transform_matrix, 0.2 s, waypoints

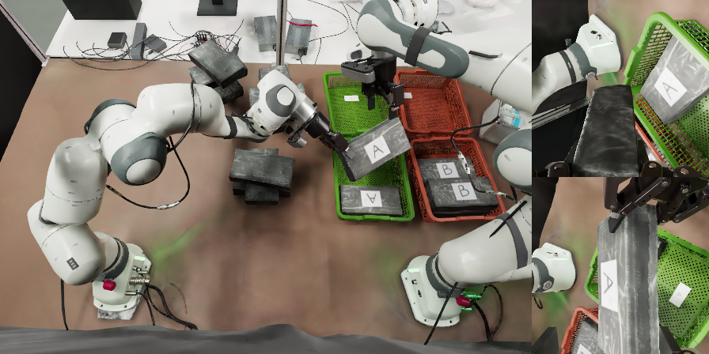R 410 -301 368, -46 -23 -86, 76 41 -51, 88. L 328 -218 260, -47 -75 -47, 53 19 -83, 49. Camera -171 12 1095, 44 3 -90, 4 -100 -1
right matrix: -0.465 0.759 -0.456 0.410 0.885 0.407 -0.225 -0.301 0.015 -0.508 -0.861 0.368; gripper: 0.088
left matrix: -0.708 0.529 -0.467 0.328 0.634 0.186 -0.751 -0.218 -0.311 -0.828 -0.467 0.260; gripper: 0.049

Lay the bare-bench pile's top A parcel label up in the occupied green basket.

right matrix: -0.402 0.729 -0.554 0.409 0.915 0.305 -0.263 -0.290 -0.023 -0.613 -0.790 0.339
left matrix: -0.636 0.641 -0.431 0.322 0.688 0.217 -0.693 -0.217 -0.350 -0.737 -0.578 0.252; gripper: 0.009
